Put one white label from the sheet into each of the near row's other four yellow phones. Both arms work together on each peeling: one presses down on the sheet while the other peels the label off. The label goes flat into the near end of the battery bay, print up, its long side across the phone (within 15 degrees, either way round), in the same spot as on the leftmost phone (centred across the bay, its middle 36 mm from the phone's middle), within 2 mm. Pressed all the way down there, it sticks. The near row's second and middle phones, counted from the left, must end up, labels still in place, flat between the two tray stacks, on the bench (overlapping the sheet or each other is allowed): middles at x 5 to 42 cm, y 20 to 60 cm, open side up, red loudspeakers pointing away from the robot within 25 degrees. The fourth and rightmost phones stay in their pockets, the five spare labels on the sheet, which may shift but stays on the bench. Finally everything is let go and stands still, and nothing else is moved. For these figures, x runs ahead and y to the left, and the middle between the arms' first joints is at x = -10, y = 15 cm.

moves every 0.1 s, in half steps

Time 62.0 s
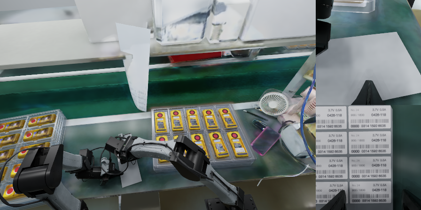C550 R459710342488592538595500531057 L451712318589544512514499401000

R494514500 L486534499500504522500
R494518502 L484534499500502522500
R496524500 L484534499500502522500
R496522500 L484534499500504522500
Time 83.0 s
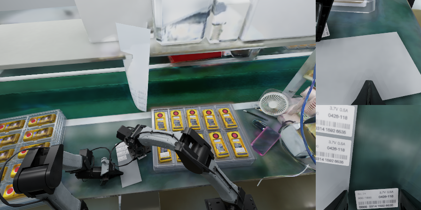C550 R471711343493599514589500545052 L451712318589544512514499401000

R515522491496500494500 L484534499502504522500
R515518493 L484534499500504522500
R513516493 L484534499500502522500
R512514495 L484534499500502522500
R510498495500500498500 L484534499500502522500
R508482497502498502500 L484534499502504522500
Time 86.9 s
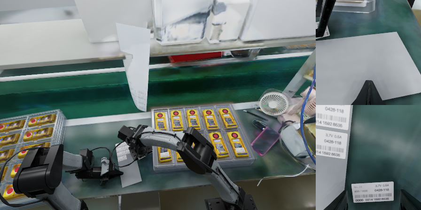C550 R472710342492599514589500546052 L451712318589544512514499401000

R504514498 L484534499500504522500
R508520497496500494500 L484534499502504522500
R508524495497500492500 L484534499500504522500
R508526495497500492500 L484534499500502522500
R510530495495500492500 L484534499500502522500
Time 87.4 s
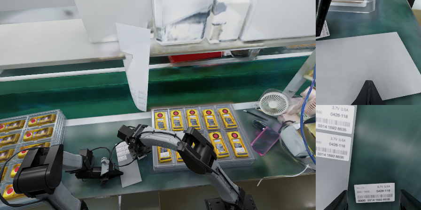C550 R471709342492599515589501546052 L451712318589544512514499401000

R513534493495500490500 L484534499500504522500
R515536493495500490500 L484534499502504522500
R515536493495500490500 L486534499500504522500
R513534493495500490500 L484534499500502522500
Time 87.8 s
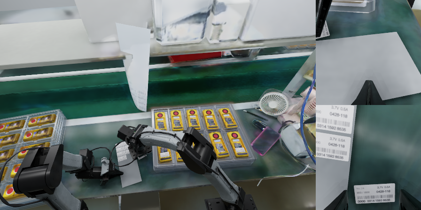C550 R471710342492599515589501546052 L451712318589544512514499401000

R513534493495500490500 L484534499500502522500
R513534493495500490500 L484534499500504522500
R513528493495500492500 L484534499502504522500
R510514495496500494500 L484534499500504522500
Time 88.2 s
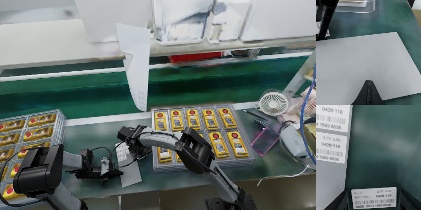C550 R472712342494599514589499546052 L451712318589544512514499401000

R510514495 L484534499500502522500
R508514495 L484534499500502522500
R508512495 L484534499500502522500
R508512495 L484534499502504522500
R508512495 L484534499500504522500
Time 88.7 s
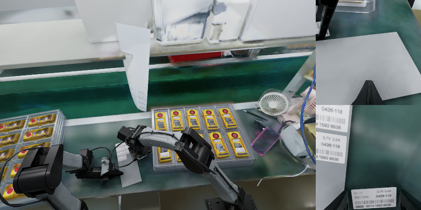C550 R472712342494599514589499546052 L451712318589544512514499401000

R508512497 L484534499500504522500
R506512496 L484534499500502522500
R508512497 L484534499500502522500
R508512499498500498494 L484534499500502522500
R508512497498500498494 L484534499502504522500
R510512497 L484534499502504522500
R512510497 L484534499500504522500
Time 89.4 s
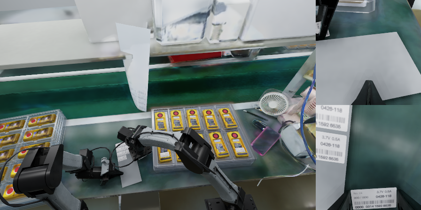C550 R472712342494599513589499546047 L451712318589544512514499401000

R510510497 L484534499500502522500
R510510497 L484534499500502522500
R510510497 L484534499500502522500
R512510497 L484534499500504522500
R510510497 L484534499500504522500
R510510497 L484534499500504522500
R510510497 L484534499500502522500
R512510497 L484534499500502522500
R510510497 L484534499500502522500
R510510497 L484534499502504522500
R510510497 L484534499500504522500
R510510497 L484534499500504522500
R510510497 L484534499500502522500
R510510497498500496492 L484534499500502522500
R512510497498500496492 L484534499500502522500
R512510499498500496495 L484534499502504522500
R510510499500500496495 L484534499500504522500
R510510499 L484534499500504522500
R512510499498500496506 L484534499500502522500
R512510497 L484534499500502522500
R512510497 L484534499500502522500
R512510499 L484534499500504522500
R510510499 L484534499500504522500
R510510499 L484534499500504522500
R510510499 L484534499500502522500
R510510499 L484534499500502522500
R510510499 L484534499500502522500
R510510499 L484534499500504522500
R504504500 L484534499500504522500
R500496502 L484534499500504522500
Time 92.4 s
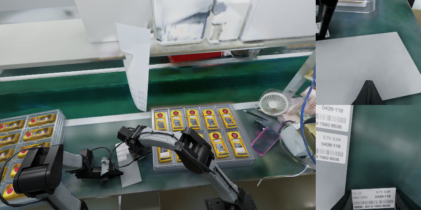C550 R472712342494599513589499546044 L451712318589544512514499401000

R498490502 L484534499500502522500
R500484502 L484534499500502522500
R500480502 L484534499500502522500
R500474502 L484534499502504522500
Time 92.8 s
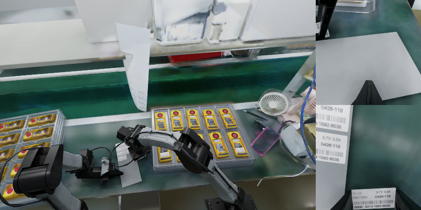C550 R472712342496599512589498546044 L451712318589544512514499401000

R500474502 L484534499502504522500
R498474502 L484534499500504522500
R496476504 L484534499500502522500
R494474504 L484534499500502522500
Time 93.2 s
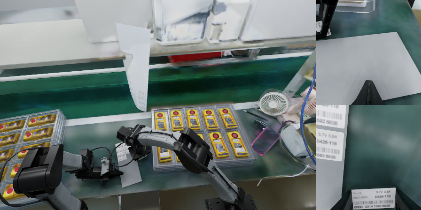C550 R473712342497599511589497546044 L451712318589544512514499401000

R494474504 L484534499500502522500
R494474504 L484534499502504522500
R490476505504500506500 L484534499502504522500
R487478507505500508500 L484534499500504522500
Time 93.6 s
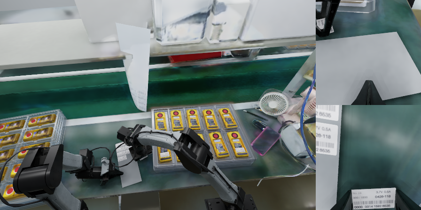C550 R474712341500599510589496546044 L451712318589544512514499401000

R485478509505500508500 L484534499500502522500
R485480507505500508500 L484534499500502522500
R485480507505500508500 L484534499500502522500
R488482505504500506500 L484534499500504522500
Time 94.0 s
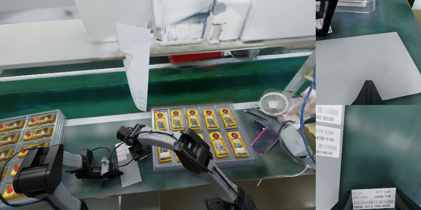C550 R473712342499599511589496546044 L451712318589544512514499401000

R492484505504500506500 L484534499500504522500
R492484503 L484534499500504522500
R496488502 L484534499500502522500
R498494500 L484534499500502522500
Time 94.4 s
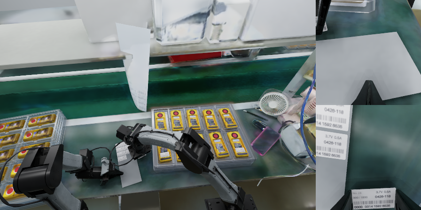C550 R472710342496599513589498546044 L451712318589544512514499401000

L484534499500502522500
R502504498 L484534499500504522500
R502504498 L484534499500504522500
R502504498 L484534499500504522500
R502504498 L484534499500502522500
R502504498 L484534499500502522500
R502502498 L484534499500504522500
R504504498 L486534499500504522500
R504502500 L484534499500504522500
R502496498 L484534499500502522500
R502488498 L484534499500502522500
R502474498 L484534499500502522500
R502460498 L484534499500504522500
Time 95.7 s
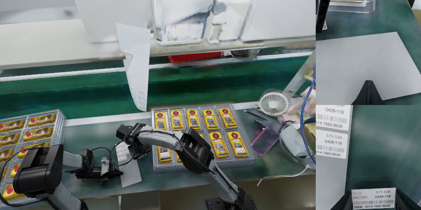C550 R472709342496599512589498546044 L451712318589544512514499401000

R500438500502500502500 L484534499502504522500
R500424500506500502500 L484534499500504522500
R512400499510500505500 L484534499500502522500
R522384500514500505500 L484534499500502522500
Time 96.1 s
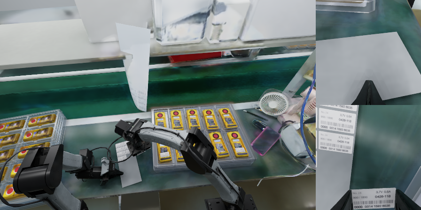C550 R472698343494599516589498546044 L451712318589544512514499401000

R562386499512502505500 L484534499500502522500
R594396498508502503500 L484534499502504522500
R611438495504504498500 L484534499500504522500
R610476501500508494500 L484534499500504520500
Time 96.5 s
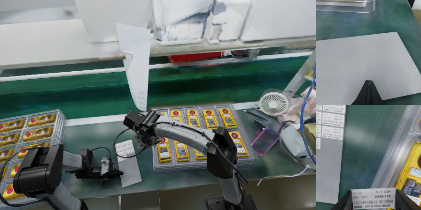C550 R485680342489597521590501544044 L451712318589544512514499401000

R600506502499508492500 L486534499500502522500
R562516501498504494500 L486534499500502522500
R558512503500504498500 L484534499500502522500
R562504505504504502500 L484534499502504522500
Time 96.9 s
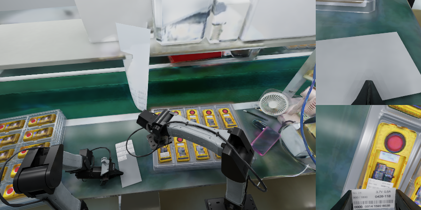C550 R498682341493598520592498540044 L451712318589544512514499401000

R580504502504506502500 L484534499502504522500
R560500507504506502500 L484534499500504522500
R556500506504506502500 L484534499500504522500
R560506507504506502500 L484534499500504522500
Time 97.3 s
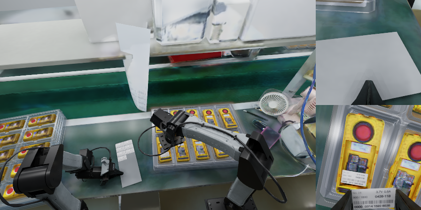C550 R510681341493597523594499535044 L451712318589544512514499401000

R580512502502506500500 L484534499500504522500
R562506505 L484534499500504522500
R558504505502504502500 L484534499500504522500
R560508505502504502500 L484534499500504522500
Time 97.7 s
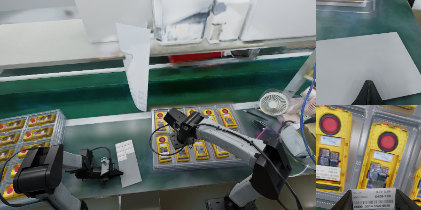C550 R522681342494597525595498530044 L451712318589544512514498401000

R576514500500506500500 L484534499502504522500
R560508501 L484534499500504522500
R556506501500502502500 L484534499500504522500
R560508499498502502500 L484534499500504522500
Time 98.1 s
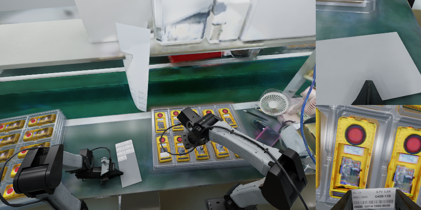C550 R535681342496596527597498525044 L451712318589544512514498401000

R575514496498504502500 L484534499502504522500
R556510497 L484534499500504522500
R553510494498500504500 L484534499500504522500
R558510497496500504500 L484534499500504522500
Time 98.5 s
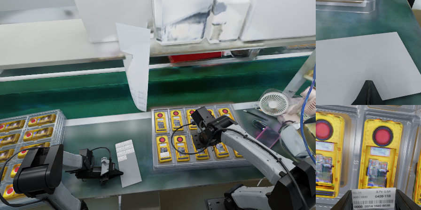C550 R545681342497596529598497520044 L451712318589544512514498401000

R573514496496502504500 L484534499500504522500
R556510497 L484534499500504522500
R551512494496496504500 L484534499500504522500
R557514495496496504500 L484534499500504522500
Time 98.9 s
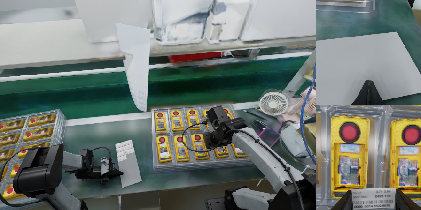C550 R559681342498596529599498514044 L451712318589544512514498401000

R569516494496500504500 L484534499500502522500
R553512494 L484534499500504522500
R536522497492494503500 L484534499500504522500
R528530498488492505500 L484534499500504522500
